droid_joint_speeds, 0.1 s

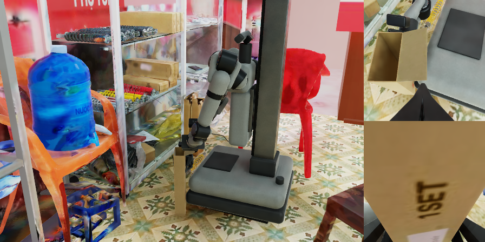R joints -21 10 -83 -60 16 -27 -25, 240 201 224, -15 95 -28, 99 15 0, 57. L joints -39 112 -94 -113 20 -44 -27, 144 276 397, 25 -72 -65, -94 -33 1, 0. Camera -362 1679 1071, 35 -87 -34, -93 -37 0

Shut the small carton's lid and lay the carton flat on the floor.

[0.00, 0.00, 0.00, 0.00, 0.00, 0.00, 0.00, 0.41, 0.25, -0.49, 0.08, 0.42, -0.05, -0.14, 0.24, 1.00]
